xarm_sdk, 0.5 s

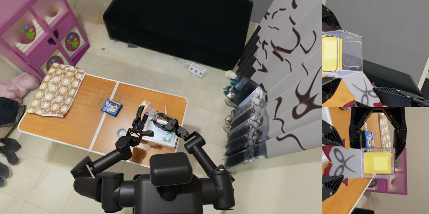R 477 53 100, 57 79 -22, 81 -58 -1, 56. L 518 128 153, 94 -32 -11, -20 -24 -95, 80. Camera 32 32 1317, 39 -1 -92, -1 -100 1
right.set_servo_cartesian([477.0, 52.7, 99.7, -178.4, -77.5, 52.6])
right.set_gripper_position(442)
left.set_servo_cartesian([518.0, 128.1, 152.9, -96.7, -17.0, -106.5])
left.set_gripper_position(629)

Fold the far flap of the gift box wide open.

right.set_servo_cartesian([481.9, 56.6, 88.3, -179.6, -77.8, 53.6])
right.set_gripper_position(554)
left.set_servo_cartesian([518.4, 125.0, 158.4, -95.8, -17.2, -107.2])
left.set_gripper_position(304)
